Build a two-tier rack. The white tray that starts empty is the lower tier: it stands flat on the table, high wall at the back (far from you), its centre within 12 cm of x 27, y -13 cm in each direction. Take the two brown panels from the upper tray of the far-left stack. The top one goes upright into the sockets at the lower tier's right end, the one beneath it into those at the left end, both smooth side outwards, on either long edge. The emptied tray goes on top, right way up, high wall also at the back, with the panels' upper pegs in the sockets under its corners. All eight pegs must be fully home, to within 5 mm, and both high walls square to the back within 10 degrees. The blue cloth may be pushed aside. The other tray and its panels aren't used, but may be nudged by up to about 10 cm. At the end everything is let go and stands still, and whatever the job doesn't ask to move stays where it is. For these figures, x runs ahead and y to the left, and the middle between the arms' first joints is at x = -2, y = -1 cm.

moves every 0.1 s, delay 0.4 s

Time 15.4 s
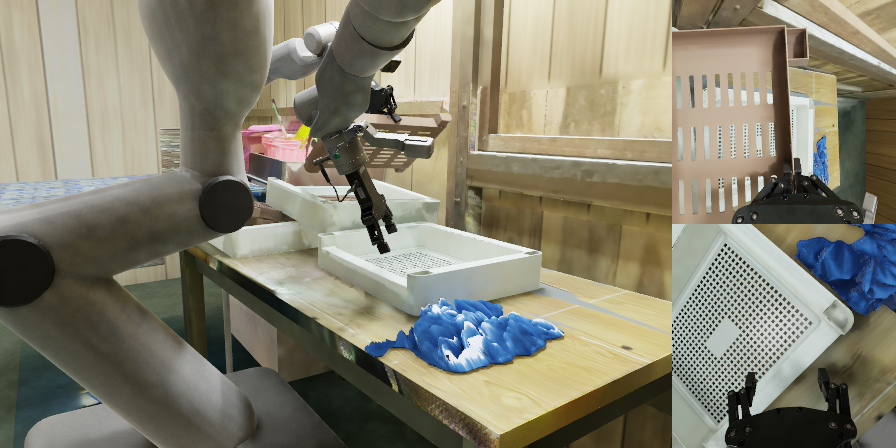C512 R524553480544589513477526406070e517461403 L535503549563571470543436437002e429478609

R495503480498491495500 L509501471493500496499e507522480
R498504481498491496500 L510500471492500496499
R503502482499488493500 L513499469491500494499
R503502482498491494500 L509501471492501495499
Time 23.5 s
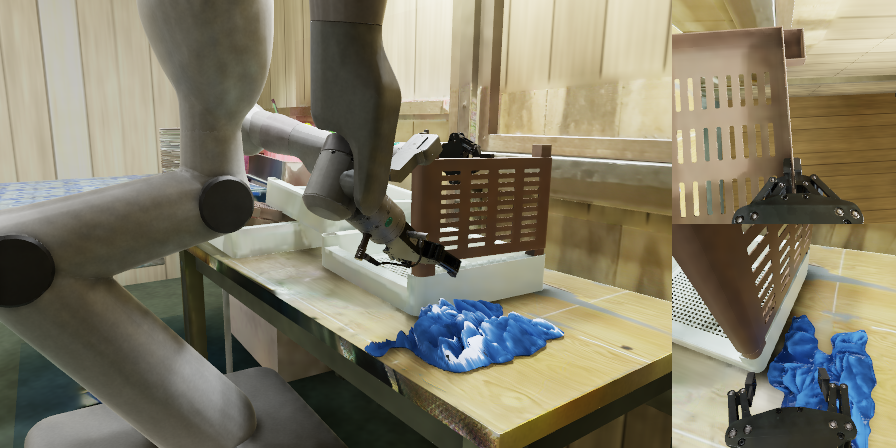C512 R535554442552556564578500437070e504439389 L567517476580498441500400503002e451502562

L500497501
L500497500
L501497500
L501497500
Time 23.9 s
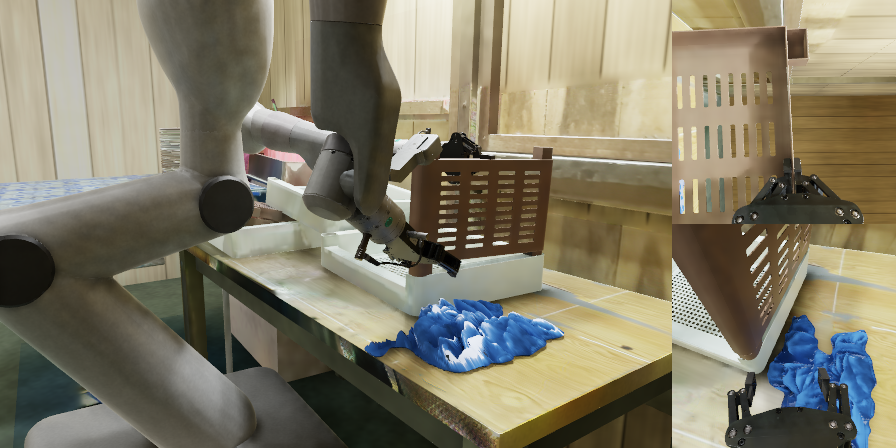C512 R535554442552556564578500437070e504439389 L567518476580502440504400502002e452502563

hold
hold
hold
hold
L499501500
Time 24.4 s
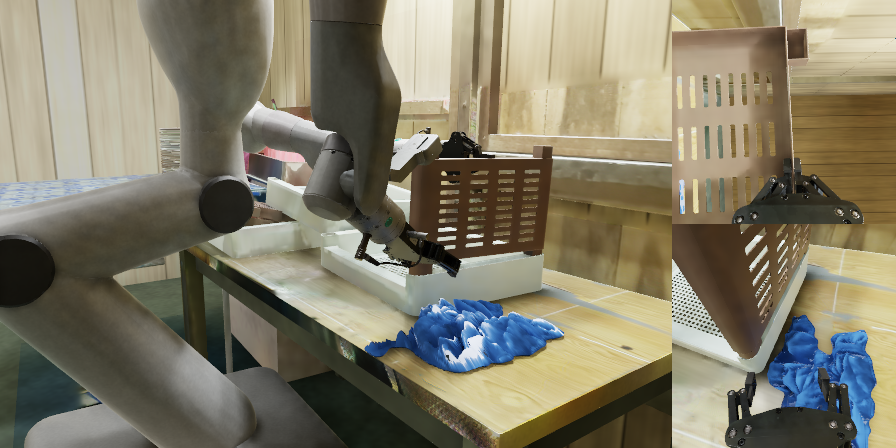C512 R535554442552556564578500437070e504439389 L567517476580501440503400502002e453501563

L499502500500501500499
L499503500
L499504501
L498504501500501499499
L498504500
L498505500
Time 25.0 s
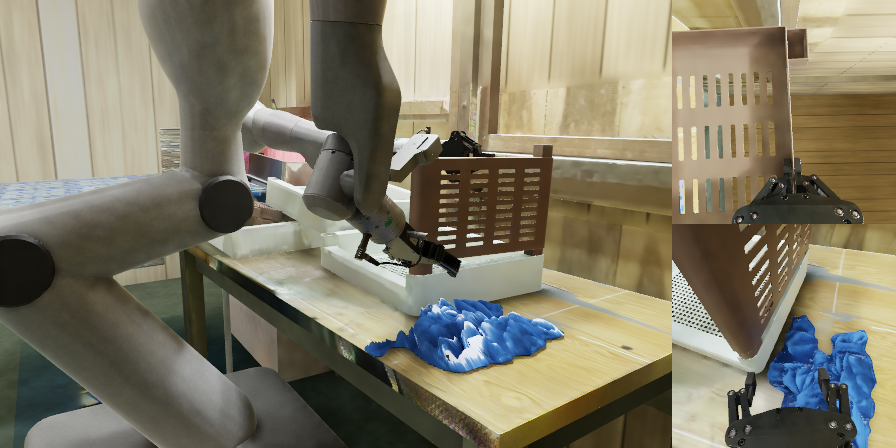C512 R535554442552556564578500437070e504439389 L567517476579501439503400502002e453501563

L497505499501500499499
L497506499e502498502
L497508499e503498501
L499507500500500499499
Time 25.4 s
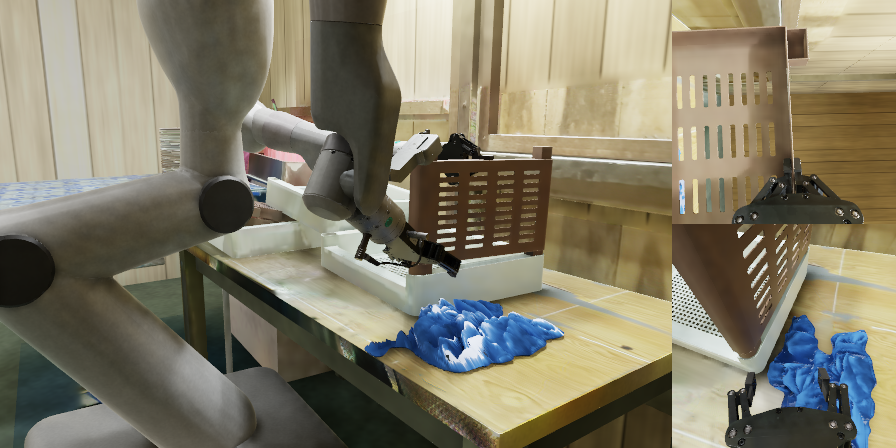C512 R535554442552556564578500437070e504439389 L567518476579500439502400502002e453501564

L499508501
L499509500
L498510500
L498510500
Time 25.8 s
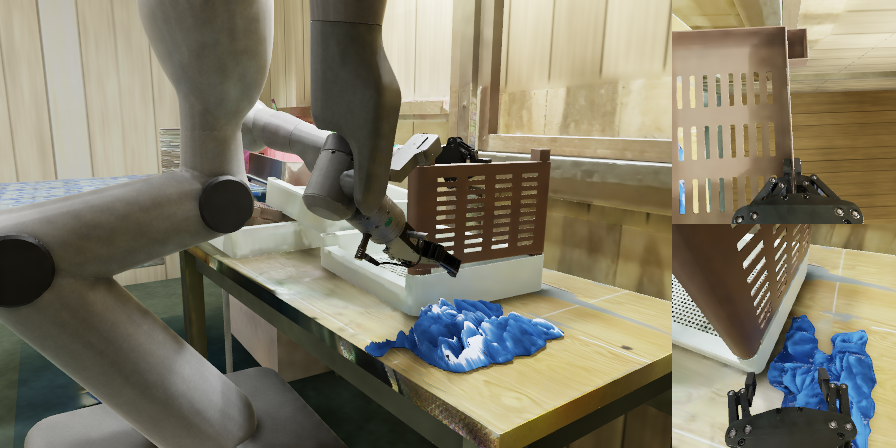C512 R535554442552556564578500437070e504439389 L566519476579499439500400502002e453501564

L500500500500500500499
hold
hold
hold
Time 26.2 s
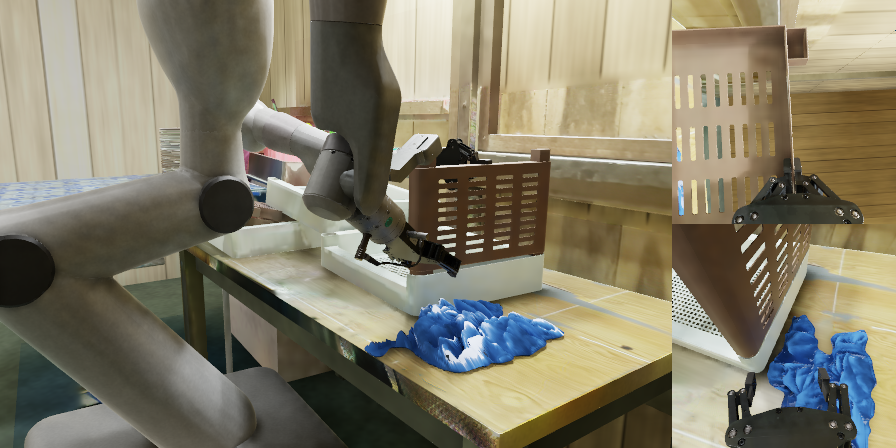C512 R535554442552556564578500437070e504439389 L566519476579497439499400503002e453501563

R500500500500500500460 L500502500500500500523
R500500500500500500460 L500502500500500500523
R500500500500500500460 L500501500500500500517
R500500500500500500461
R500500500500500500473
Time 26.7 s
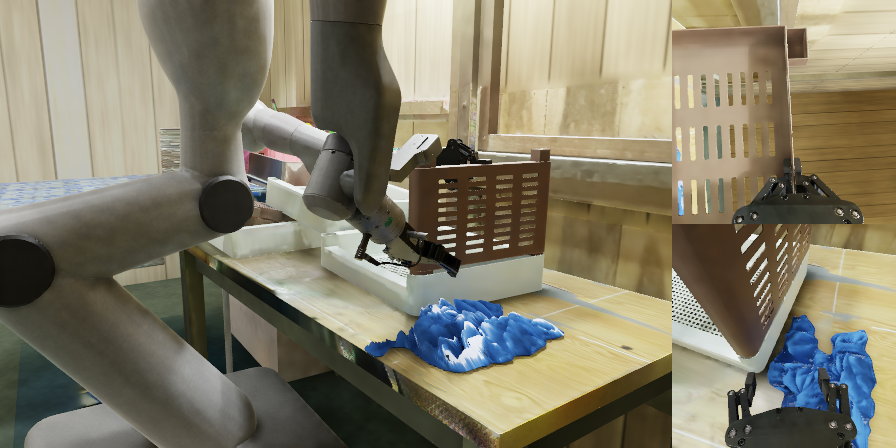C512 R535554442552556564578500437064e504439389 L566520476579497439499400503004e453501563

R500500500500500500489
hold
hold
hold
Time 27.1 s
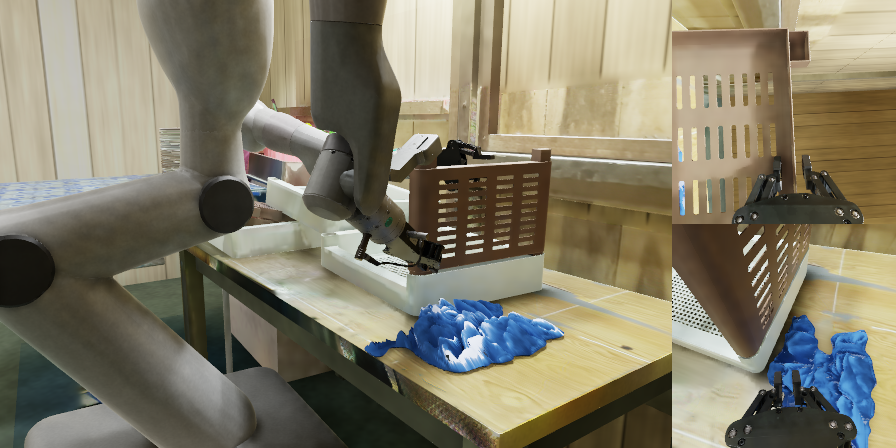C512 R535554442552556564578500437006e504439389 L566520476579498439499400503023e453501563

L488500510
L477501520501500501500
L472504525
L481502515
R504492501498498500500 L487501518505500503540
R509485503497496501500 L487498527509500505540
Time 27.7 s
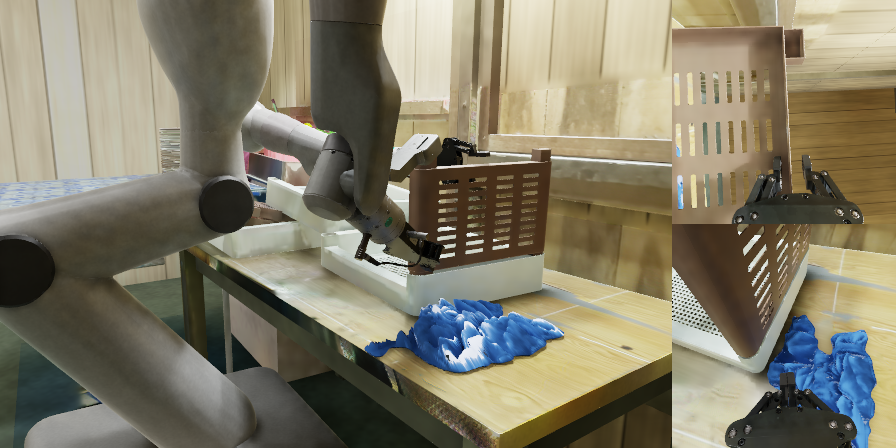C512 R535554442552556564578500437000e503439389 L563519478579497439499400503023e451501566

R514479505497497501500 L487495534510500505535
R515479506497497501500 L489493535511500505516
R515478506497496501500 L490492536512500505506
R515479505497497500500 L491492535511499505500
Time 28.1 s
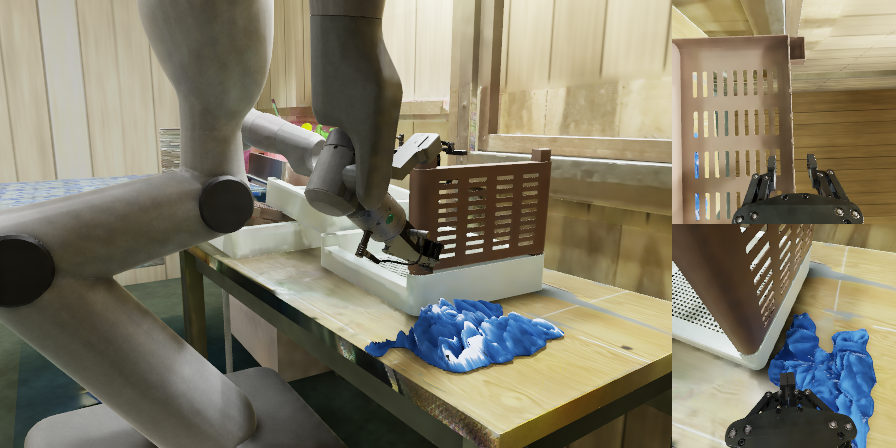C512 R535553442550559564579499439000e502436388 L555520486579503439503400498045e444501576

R514479505497497500500 L491493534511499505500e487486524
R513479507497496501500 L490493535511500506500e486486522
R514479506497497501500 L491492534511500505500
R514479506497497501500 L491492534511499505500
